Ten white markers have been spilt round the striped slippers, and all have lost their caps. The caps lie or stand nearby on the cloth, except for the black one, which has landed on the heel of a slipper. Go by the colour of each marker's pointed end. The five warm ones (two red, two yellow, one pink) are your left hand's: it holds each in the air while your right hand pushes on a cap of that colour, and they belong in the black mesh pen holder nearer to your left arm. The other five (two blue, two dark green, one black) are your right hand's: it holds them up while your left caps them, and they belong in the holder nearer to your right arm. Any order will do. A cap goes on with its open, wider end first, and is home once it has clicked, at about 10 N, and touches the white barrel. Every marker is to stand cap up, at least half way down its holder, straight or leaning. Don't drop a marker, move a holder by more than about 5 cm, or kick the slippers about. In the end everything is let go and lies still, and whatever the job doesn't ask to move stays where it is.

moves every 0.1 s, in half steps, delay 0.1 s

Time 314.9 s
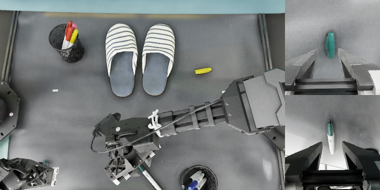C573 R503690251527590467578500563032 L429688250502600499401502513032

R513524483 L491532512502504503500
R514522488 L491528512
R510516490 L490524510
R509516488 L490524510
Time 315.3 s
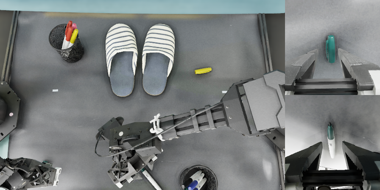C573 R504693249527590467578500563032 L429691251502600499401502515032

R509518488 L492524509
R509520488 L492526509
R507516489 L492520509
R508508491 L490514510
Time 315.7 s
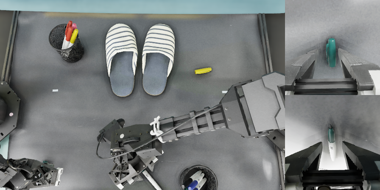C573 R505695248527590467578500563032 L429694250502600499401502515032

R508506493 L490510510
R506504494 L490510510
R506504494 L490510510
R506504494 L490510510
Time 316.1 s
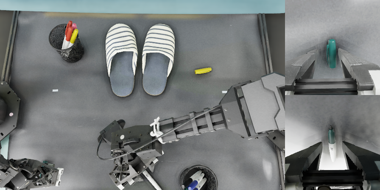C573 R505696248527590467578500563032 L429694250502600499401502515032

R505504497 L493506508
R503502498 L496504505
L498502504
hold
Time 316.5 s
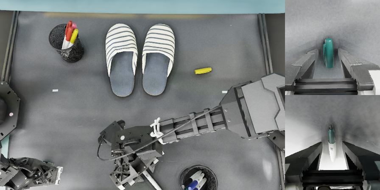C573 R505696248527590467577500563032 L428695251501600500401501515032

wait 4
R502502496
hold
R502502496
hold
R505502497
R506500494
R504498495
R503498494
R504500495502500499469 L500500500500500500468
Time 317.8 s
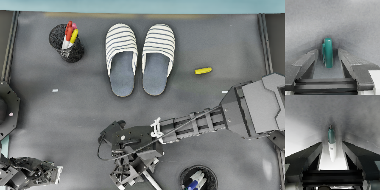C573 R505696248527590467577501563032 L428695252500600500401500515032

R506500494500500500469 L502500499500500500468
R504500495502498499481 L500502500502500499482
R502500499502500499491 L500500500500500500490
R503500498502500499491 L500500500500500500490
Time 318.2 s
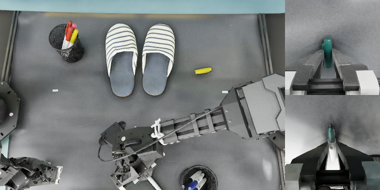C573 R506696247527590466577501563010 L428695252500600500401500515011

R502500499502500499491 L500500500500500500490
R502492499 L500488500
R502486499 L502474499
R500474500498494508491 L505452497494496494490
R497462502497488518491 L512434493488490486490
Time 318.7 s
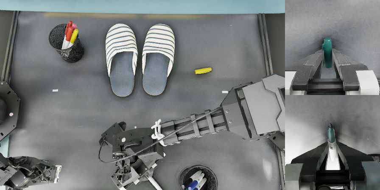C573 R507696247528590467577499564010 L427693253500600501401499515011

R493448504496482530491 L523420491478482478490
R489436502496480537491 L525416495473476474490
R488432503496478541491 L529416497471472473490
R487434505496478544491 L529420497472472475490
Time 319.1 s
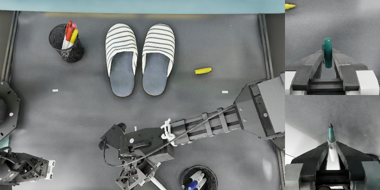C573 R507691247519593469568511573010 L430680252513599489401513503011

R488436507497476543491 L536422498472472475490
R488436507499478542491 L537422497472472475490
R488436507502478543491 L543424498472472475490
R490436506502480543491 L548422495469472474490
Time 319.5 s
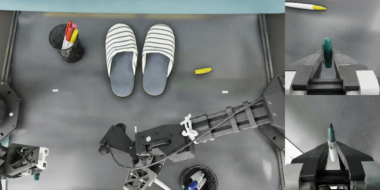C573 R507683247502595469551525582010 L436667252529593477405526483011

R490436506502480543491 L554422494469472474490
R489438509503480542491 L557420495469472474490
R489438509505480541491 L562420492466472473490
R489438509506480543491 L567416491465474472490
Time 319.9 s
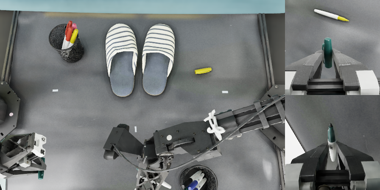C573 R506675248485594471533533589010 L443656253546583468413533463011

R491438508506482543491 L568416490465474472490
R491440508508482542491 L568416490465474472490
R489438509508484542491 L571418491464476470490
R487440510508484542491 L572420493464478470490
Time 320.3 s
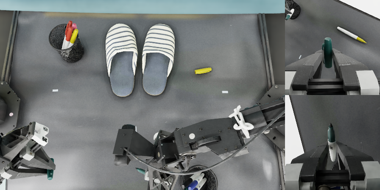C573 R506668248468590472514534593010 L452645252562569462426536443011

R488440511510484541491 L575420494464478470490
R488442511510484538491 L577422493464478470490
R485442511510486538491 L578426492464482470490
R484442509511486540491 L578428492465484467490
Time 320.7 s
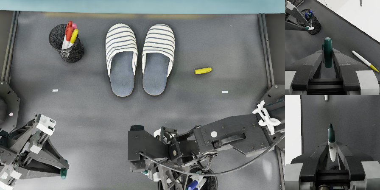C573 R505660249452584473497529596010 L463634252577550459440533427011

R482440508511486540491 L582430494463484468490
R479442508511486540491 L584432493461484469490
R473446506512488537491 L583438491461486469490
R472450504511490535491 L579442493464488470490
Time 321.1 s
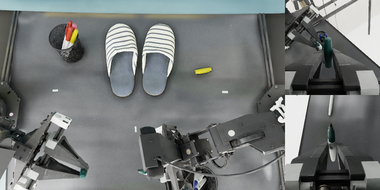C573 R503652250438574473482520596010 L476626251587528459452525416011

R477460504508494526491 L560456495474492476490
R479466503507494524491 L552462493477494476490
R478470501506494522491 L546468492479496480490
R478472501506494522491 L544468493479496480490
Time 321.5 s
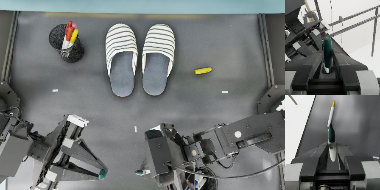C573 R500647250429566474474510596010 L486622250591510460459516410011

R479474500505496520491 L539470496483496482490
R483478503504498514491 L528472496487498485490
R485478502503498512491 L523476496488498486490
R483482503502498511491 L523480496489498488490
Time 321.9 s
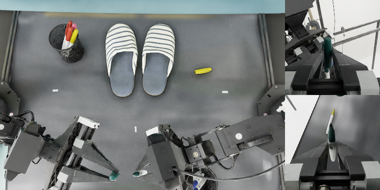C573 R498645249426561474470505595010 L490621249592501461461512409011

R483482503501498513491 L525480495489500488490
R483482503501500513491 L525480495488500486490
R483484503503500512491 L523480496488500486490
R485486502501500509491 L519478496491500489490
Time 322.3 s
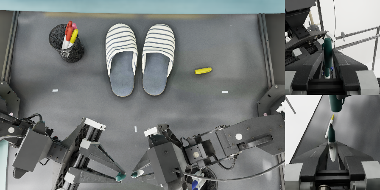C573 R497643249423558473468502595010 L493622249592496461461509408011

R488490503 L512478497495500491490
R490492503 L508478498496500493490
R490494506 L509478499496498493490
R490494506 L508480498497498495490
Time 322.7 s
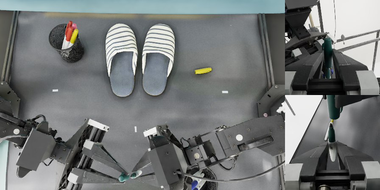C573 R496643249422556473468501595010 L494622249592494461462507408011

R490494503 L508480498497500495490
R491496505 L504482495
R493496504 L501490497
R495496503 L502496499
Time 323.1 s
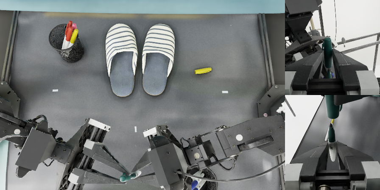C573 R496642249421556473468501595010 L495619248592491461462507408011

R495496503
R495498503
R497498502
hold
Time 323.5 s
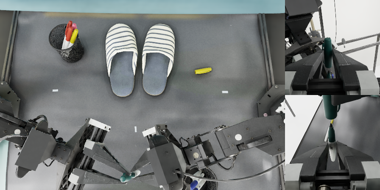C573 R495642249421556473468501595010 L495619248592491461462507408011

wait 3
L498500501
hold
L498502501
hold
L498506501
L499508503
L499512503
L499514503
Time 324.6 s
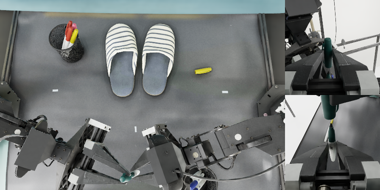C573 R495642249421555473468501595010 L495619248592490461462507408011

L499518503
L500518504
L499520505
L499520505
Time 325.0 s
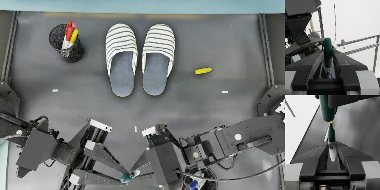C573 R495642249421555473468501595010 L495619248592489461462507408011

L499524505
L499526503
L500530504
L500534504
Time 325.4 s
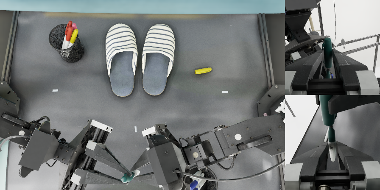C573 R495642249421555473468501595010 L495621248591489461462507408011

L501538506
L501538506
L501538506
R500496500 L500540504
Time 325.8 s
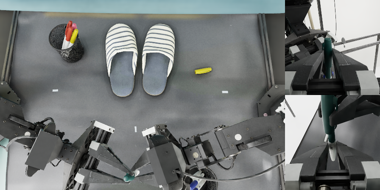C573 R495642249421555473468501595010 L496625248591488461462507408011

R498496501 L501542506
R499492503 L501546506502498508490
R498488504 L501550509502498508490
R495484503 L501552509503498510490
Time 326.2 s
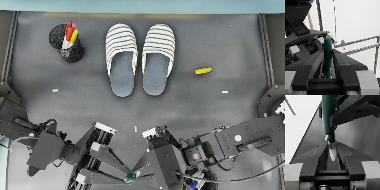C573 R496643249422557473468501595010 L496625248591485461462507408011

R495480503 L500554507504498511490
R494480501 L500552507504498511490
R492478502 L498550508504498511490
R492476502499500505491 L499548505505498513490
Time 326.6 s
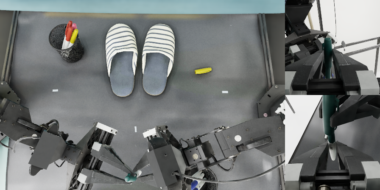C573 R496644249423558473467500595010 L497626248591484461462507408011

R492476502499500505491 L498546508505498513490
R490476503497502506491 L497546506505498513490
R493480504 L497536506505498509490
R498488504 L499528505504498507490
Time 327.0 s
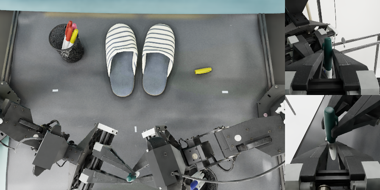C573 R495642248422557473468501595010 L497629248591487461462507408011

R498490504 L499524505504500507490
R499490503 L499520505503500505490
R499492503 L499514503
R499492503 L499514503
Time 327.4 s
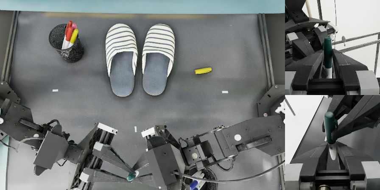C573 R495642249422557473468501595010 L497630248591488461462508408011

R500492500 L499514503
R499492503 L499512503
R500492500 L499512503
R500494500 L499512503
R500494500 L499512503
R500494500 L499512503
R500494500 L499512503
R500494500 L499514503
L499516503
R502496499 L499512503
L498514501
L498514501
L498518501
L499516498
L496498498
L495482499501500506490
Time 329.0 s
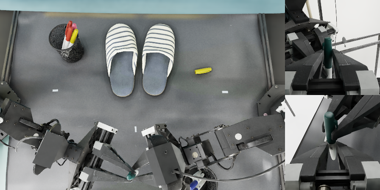C573 R495641249422556473468501595010 L497630249591487462462507408011

L495488499501500506490
R501508495 L497496495
R504512491 L499502494
R504512491 L498500492
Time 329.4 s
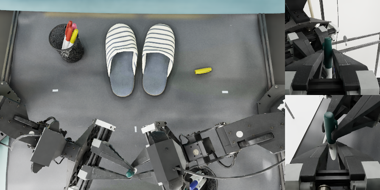C573 R494639250420554474469500595010 L496628250592489463463507407011

R503512494 L497500490
R501510495 L498500492
R501512495 L498500492
R501510495 L497500490
R501510495 L497500490
R501508495 L497500490
R501508495 L498500492
R501508495 L498500492
R501508495 L498500492
R500506496 L496498493
R500504496 L496498493
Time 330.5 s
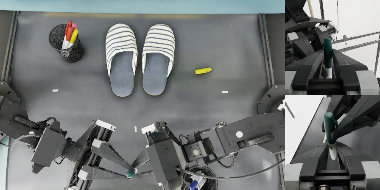C573 R495640250421555474469501595010 L496628250592490463463507407011

R501504497 L497498495
R502504499 L498498497
R502504499
R502504499
R502504499
R502504499
R500504500
hold
L499498498500500500518
L500498500500500500518
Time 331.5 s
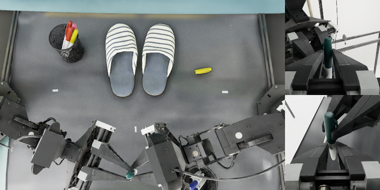C573 R495640249421555473468501595010 L496629249592491462463507407012

R501504502 L500498500500500500514
R498502513 L503496505
R497502515 L504494507
R497502515 L504494507
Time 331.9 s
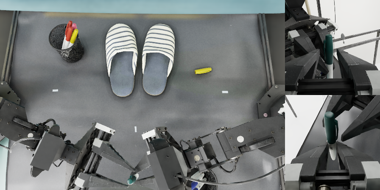C573 R495640247421555472467501594010 L496629248592492461461507408027

R498502513 L503494505
R499502505 L496494509
L490494510
R520500498501498497491 L480494514
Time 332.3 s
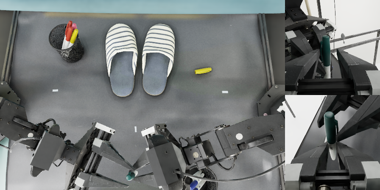C573 R495640249421555473468501595010 L495629248592492461462507408027

R538498494501496495491 L471494514
R562494487503492494491 L467494515508500498500
R578490476503488494491 L464498514516502500500
R568494474503488494491 L472496512516502500500
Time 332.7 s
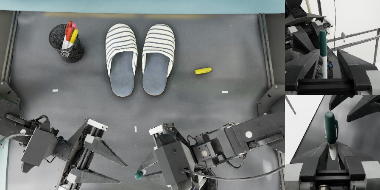C573 R501640249423558472467501594010 L491629250592492461461509408027

R570496473502486492491 L475500510522502501500
R576498475504486491491 L473506506527504503500
R579500473504486491491 L473508506530504504500
R581502469505484493491 L472510504530504504505
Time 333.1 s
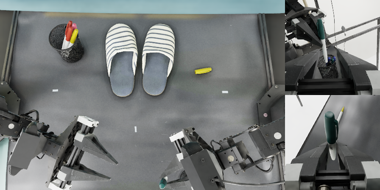C573 R513638245428561468460501592010 L486629251591499458460522411027

R584508470505482493491 L473514502533506504505
R579512473505482493491 L475516501530506504500
R575532478505484493491 L476518498532508503500
R569550483504486491491 L475520496533508504500
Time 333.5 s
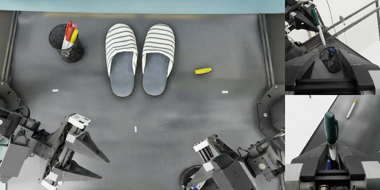C573 R526638240433564462452501588010 L482631252589508456456538418031

R559554487505486493491 L476518495530508504500
R542566492505490493491 L477520492530508504500
R530578496505494493491 L476522491530510504500
R523582500503496494491 L477522488527510503500
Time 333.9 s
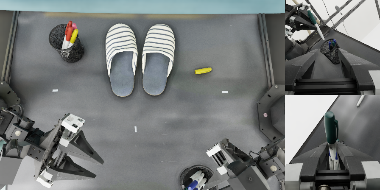C573 R535647239437567460447501585010 L479634252588517455453552429031

R519582501504496495491 L477522488527510503500
R514576501 L480520489527510503500
R514570501 L481518488523510503500
R513560499 L485516490520508502500
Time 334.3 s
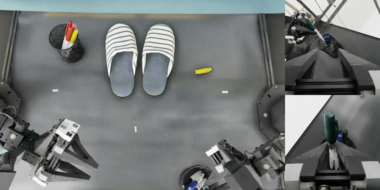C573 R537658240438568460446501584010 L475637250585526454449562441031

R511544498 L491510492513506502500
R509538499 L491510492512506500500
R509536499 L491510492512506500500
R511536498 L488512491513506502500
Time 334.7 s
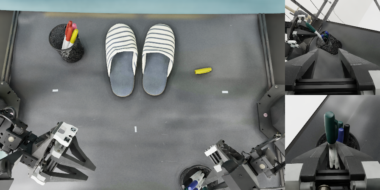C573 R537664240438567460446501584010 L474639250583530453447568450031

R509534499 L488512491513506502500
R512536500 L489512493511506503500
R511534498 L491510492511506503500
R511534498 L491510492511504503500
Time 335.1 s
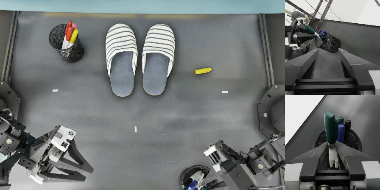C573 R538667240438567460446501584010 L472640249582534453445571456031

R509526499 L493506492505504501500
R509522499 L496502493
R509516499 L500498496
R509518499 L501498497
